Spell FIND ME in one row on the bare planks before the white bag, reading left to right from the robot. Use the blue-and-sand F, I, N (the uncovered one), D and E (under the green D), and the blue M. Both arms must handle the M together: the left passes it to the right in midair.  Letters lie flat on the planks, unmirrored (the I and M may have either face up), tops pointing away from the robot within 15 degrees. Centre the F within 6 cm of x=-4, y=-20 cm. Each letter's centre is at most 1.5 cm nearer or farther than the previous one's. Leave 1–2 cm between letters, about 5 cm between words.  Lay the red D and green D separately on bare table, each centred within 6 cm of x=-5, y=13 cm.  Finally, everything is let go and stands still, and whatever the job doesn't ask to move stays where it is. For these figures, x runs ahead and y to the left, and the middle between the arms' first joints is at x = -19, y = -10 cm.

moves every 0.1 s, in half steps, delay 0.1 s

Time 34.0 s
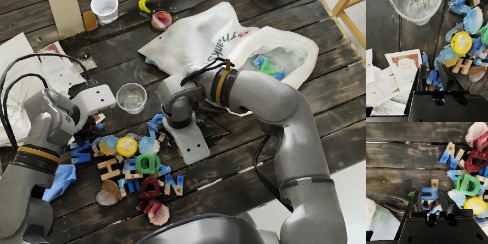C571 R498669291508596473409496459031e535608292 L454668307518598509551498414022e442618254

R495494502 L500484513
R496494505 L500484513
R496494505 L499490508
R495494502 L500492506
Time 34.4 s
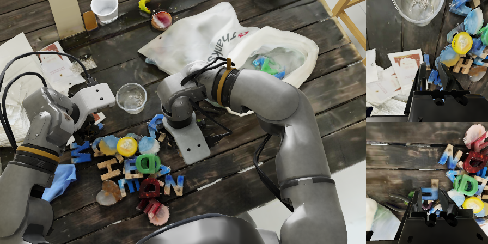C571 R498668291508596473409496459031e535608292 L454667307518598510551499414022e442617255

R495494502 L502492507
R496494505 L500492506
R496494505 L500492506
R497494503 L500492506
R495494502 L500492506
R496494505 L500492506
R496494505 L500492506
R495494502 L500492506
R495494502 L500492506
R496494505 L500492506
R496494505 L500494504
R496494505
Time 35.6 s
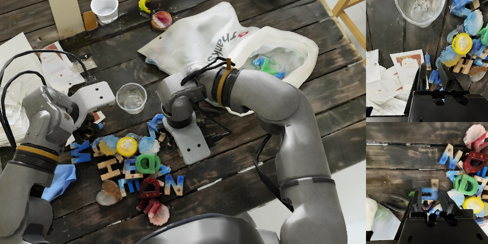C571 R498668291508596473409496460031e535608292 L454666308518598511551500414022e442617255

R495494502
R495494502
R497496503
R497496503
R497496503
R497496501
R497496501
R506496496
R514496490
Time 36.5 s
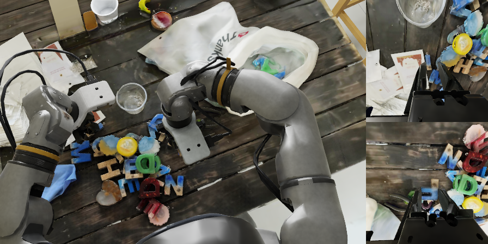C571 R498668291508596473409496459031e536607293 L454666308517598511551501414022e442617255

R533498474501504498490
R546502462501504496490
R553510454502502494490
R547516454502500494490
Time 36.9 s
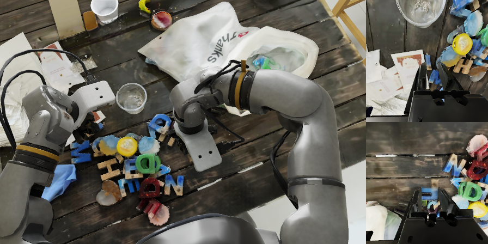C571 R505667287508596473407497462031e543606293 L454666308517598511551501414022e442617255

R537524465
R529530474
R518532485
R511530493
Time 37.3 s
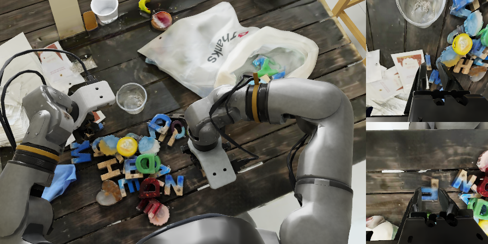C571 R511672281510596473407499463031e549607292 L454666308517598511551501414022e442617255

R504524500
R502518501
R501510503
R501506503
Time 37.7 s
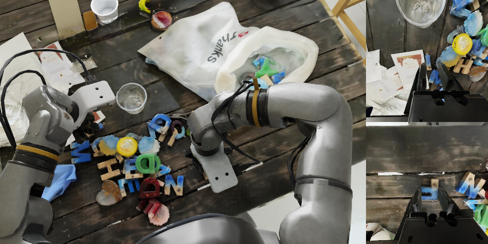C571 R512675280510596473407499462031e550608291 L454666308517598511551501414022e442617255

R501504503502500501514
R501504503502500501511
R502502501500500500508
hold
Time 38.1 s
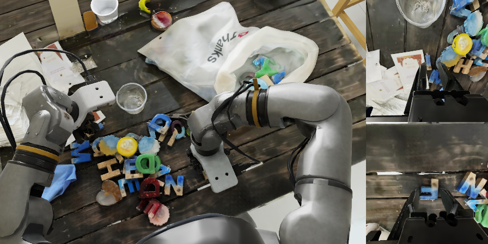C571 R512675280510596474407499462041e550609291 L454666308517598511551501414022e442617255

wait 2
R502494501
R501486503
R501472503
R497460503
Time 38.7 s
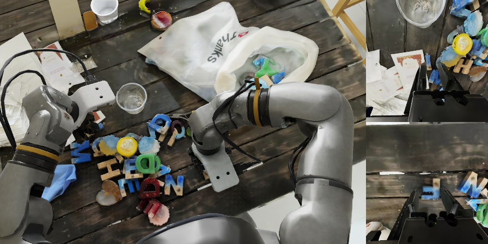C571 R513674281511596474407500462041e550608291 L454666308517598511551501414022e442617255

R499464504
R497474501
R497486501
R496492500
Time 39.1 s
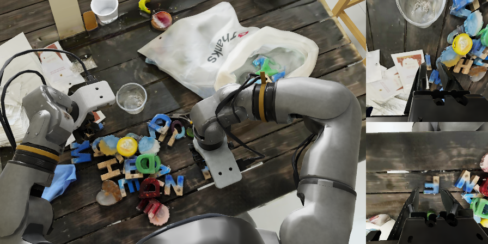C571 R513670282511596474407500462041e551605291 L454666308517598511551501414022e442617255

R496494500
R496496500
R496496500
R496496500
R496496500
R495496502
R497496501
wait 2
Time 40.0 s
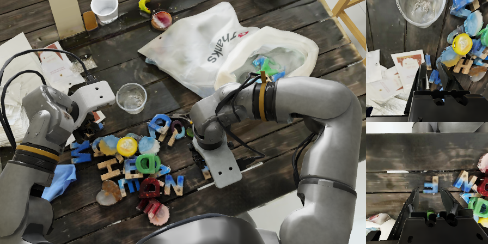C571 R513669281510596473407499462041e551605291 L454666308517598511551501414022e442617255

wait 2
L498506499500498500500
L497510501501494498500
L497514501501492498500
L498516499498492499500
L498516499498492499500
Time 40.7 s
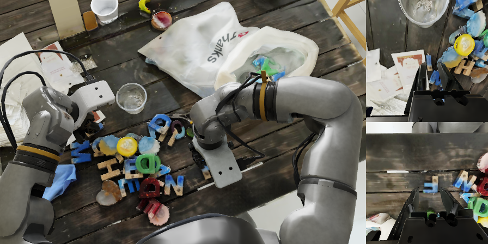C571 R513669281510596473407499462041e551604291 L454667309517598512554501416022e442617255

L498516499498490499500
L497518497499488497500
L499516497499490497500
L499516497499492497500
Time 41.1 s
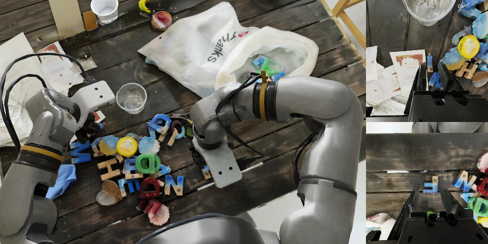C571 R513669281510596473407499462041e551604291 L453669309516598513558501418022e443619255

L501516498
L501518496498494499500
L501516496
L500516496
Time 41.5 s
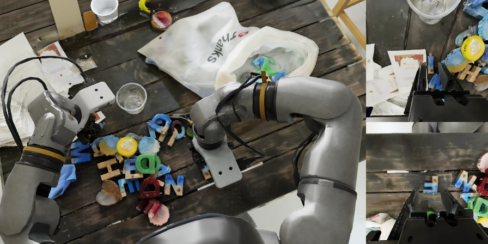C571 R513669282510596473407499462041e551604291 L453671309516598514560502420022e444620255

L500518496
L501518496
L501516496
L501514496
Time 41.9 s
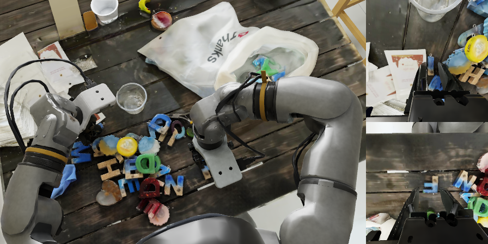C571 R513669282510596473407499462041e551604291 L453673309516598514561502421022e444621255

L501514496
L501514496
L501514496
L501514496
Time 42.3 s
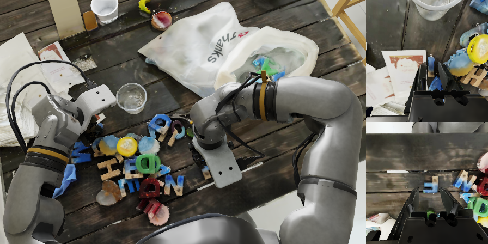C571 R513669282510596473407499462041e551604291 L453674309516598514561502421022e445621255

L501514496
L501514496
L501514496
L502516494
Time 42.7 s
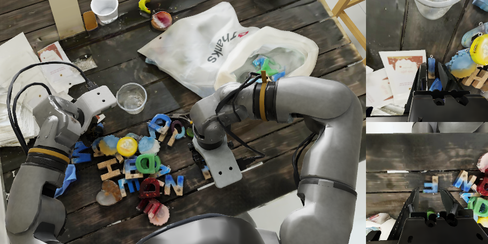C571 R513669281510596473407499462041e551604291 L453676310516598514561502421022e445622255

L500500500500500500500
hold
hold
hold
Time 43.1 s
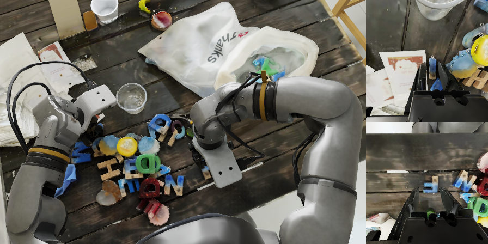C571 R513669281510596473407499462041e551604291 L453676310516598515561502421022e445622255

hold
L501500498
L498498499500500500478
L498500499500500500478
L498500499500500500491
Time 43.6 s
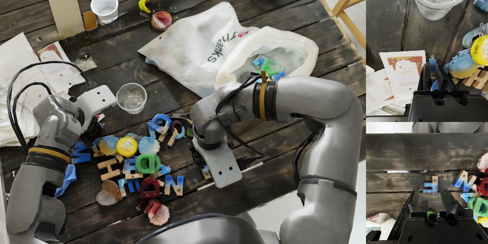C571 R513669281510596473407499462041e551604291 L453675310516598515561502421011e445622255

L500500500500500500491
L500500500500500500491
L500492500
L500484500
L500476500
L498470499
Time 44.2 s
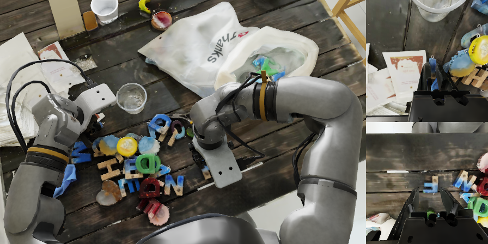C571 R513669281510596473407499462041e551604291 L453674310515598515561503421011e445621255

L499470497
L501470498
L503482497
L501492498
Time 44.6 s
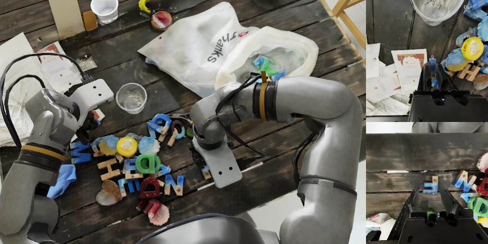C571 R513669281510596473407499462041e551604291 L452668310515598515561503421011e443619255

hold
hold
hold
R500498500497504503500 L501492498
R500498500493508506500 L505482498
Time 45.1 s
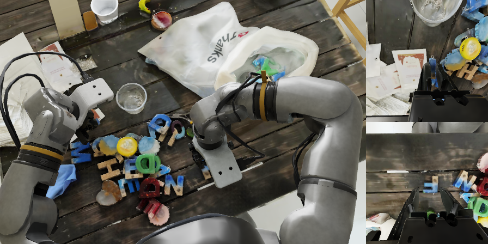C571 R513669282510596474407499462041e552604291 L452668310515598515561503421011e443618255

R500494500485516512500 L510472497505500493491
R501494498477522517500 L512466496507502488491
R503490499471526519500 L516466497511504481491
R501488498469528520500 L521472495513506477491
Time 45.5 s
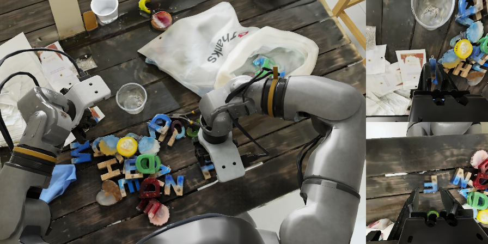C571 R513667282500594465405490472041e555604290 L453663310519597518561503421011e441617254

R500488500469530520500 L525474496516506474491
R500488500471532521500 L527474497516504474491
R499486502471532521500 L529472498516502474491
R499486502471532521500 L527472497516500474491
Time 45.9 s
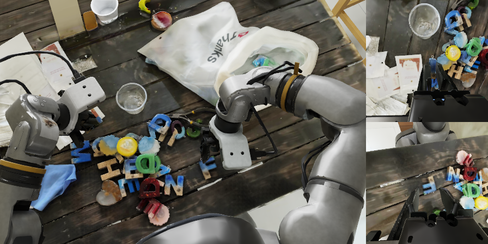C571 R514665283482585451403476493041e559606289 L457658308533591524559500420011e438618249

R499486502471534521500 L527474495515500471491
R503486503471534519500 L527474495515498471491
R503486503470534517500 L527476495512496473491
R503486503469534514500 L527474497512496473491
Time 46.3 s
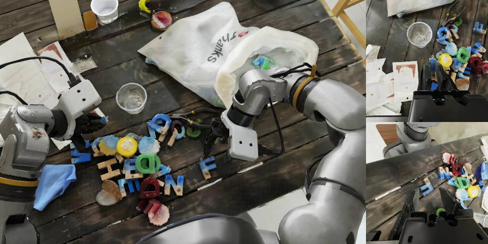C571 R514662284462573443408465517041e562609287 L461654307546583531560497420011e436621245

R505486504469536514500 L527476495510494472491
R505486504469536514500 L526478495509494471491
R505486504470534512495 L526478493509494471491
R504486506468534512495e517524483 L526478495507492470491
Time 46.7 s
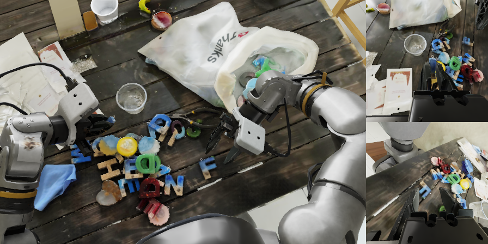C571 R514659285445558440417463541040e564611285 L465651306558573537562491422011e436624241

R504488506466534511500e518524481 L528480493507492470491
R503484510468536512500 L528480493505492470491
R500482511469534510500 L529480492504494472491
R504484508467532509500 L529480492502494471491
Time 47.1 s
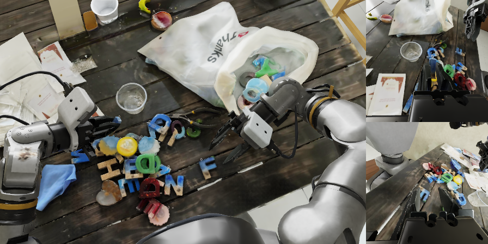C571 R515657287430542443429468563037e567615282 L468648305566562542564483425011e436628238

R505486504465532508500 L529482492502492471491
R505488504463532508500 L529484492500492470491
R505488504462530505500 L529482490499492470491
R505486504462530505500 L528482489498492471491
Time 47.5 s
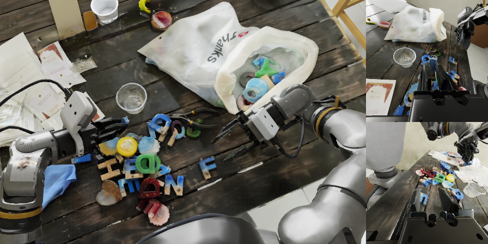C571 R515654288418526450444479581037e569616280 L473646304574550546564473428011e438632236

R506486502460528504500 L528484489498494471491
R506488500460528504500 L528486489496494471491
R504488500457526505500 L530486488496494471491
R504488500457526505500 L530486488493494472491
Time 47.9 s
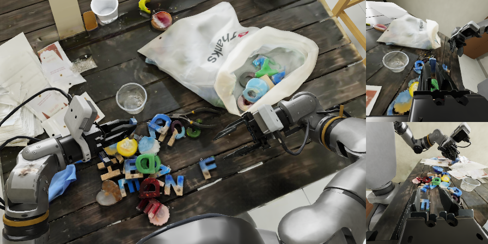C571 R516651290409513460459497591037e572616278 L477643302579538549561461431011e441637234

R503488499457526505500 L530486488493494472491
R504488500458524504500 L529488485493496472491
R503490499456524503500 L530490483492496471491
R501490496456522505500 L532488484492496471491
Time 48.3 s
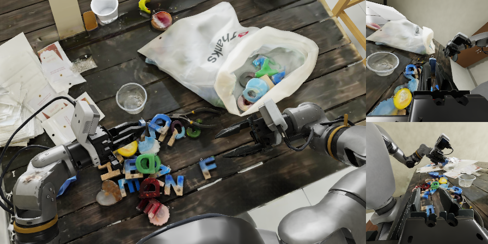C571 R516648291404500472473518595037e574615275 L481642301582527551557449435011e445641233

R502490494453520506500 L533488485490498471491
R501490496455520507500e520500475 L533488485491498473491e522520487
R500490496453520506500e521500472 L534490483489500472491
R495486496457518507500 L537488482489500472491
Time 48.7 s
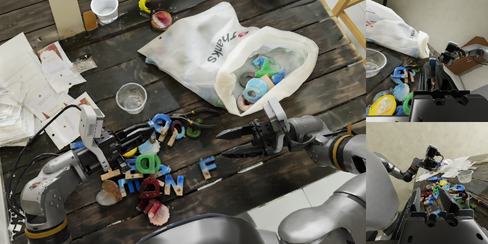C571 R516647290401491486483542589037e577614273 L485640300583517553550437440011e449645231

R492482499458514510500 L537488482490500471491
R493486495456514509500 L537488480489500472491
R495490492453514510500 L539488480487502472491
R493490489453514510500e514504473 L540488479487504472491
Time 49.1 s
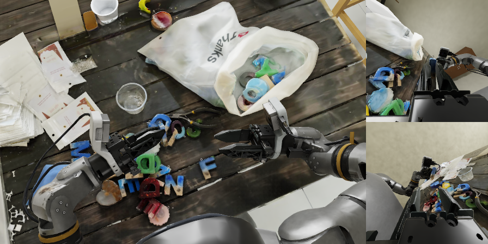C571 R515644291402482498488562578037e579613270 L491639298584506554540426445011e455649230

R493492489457512512500e515510471 L540488479488504474491
R492490493464508512500 L537490480489504477491
R489488496472506511500 L533490480492504482491
R494494493476504508500 L529492481493504485491
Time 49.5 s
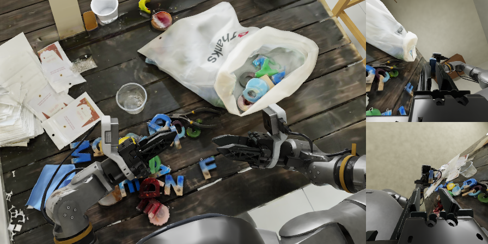C571 R514643289403476511488578562037e581614266 L496637296584498554530418451011e461651229

R496494492483502506500 L526492482494506487491e506504485
R496496494485502505500 L525492486496506488491e501502485
R496498492486502503500 L525494486496506488491
R496500492486502503500 L522494487496504488491
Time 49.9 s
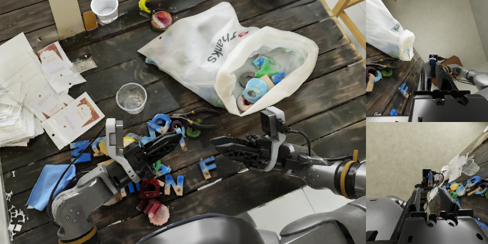C571 R513642289405473516486583554037e582616263 L498637295584495554526416453011e462652227

R496500492488502504500 L523494485495504490491
R496500492488502504500 L523494485495504490491
R499502491490500503500 L520494486497506490491
R501502492493500502500 L516496487498506493491
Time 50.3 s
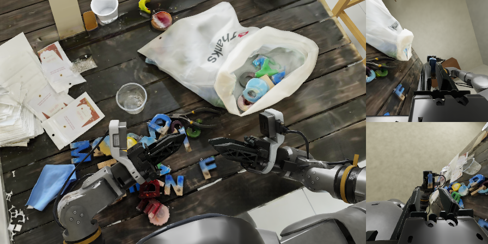C571 R512641289406472519484585549037e582617261 L500636295584493554522414455011e464652227

R500504494 L513498488500506496491
R501506492 L513498488500506496491
R501506492 L513498488500506496491
R501506492 L512498490500504496491
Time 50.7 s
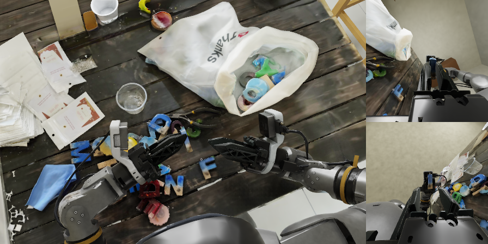C571 R512641289406471519483586549037e583618260 L500636295584493554521413455011e464653227

R503506493 L512498490500504496491
R503506493 L512498490500504496491
R501506492 L512500490
R501506492 L512500490
R501506492 L512500490
R501506492 L511502489
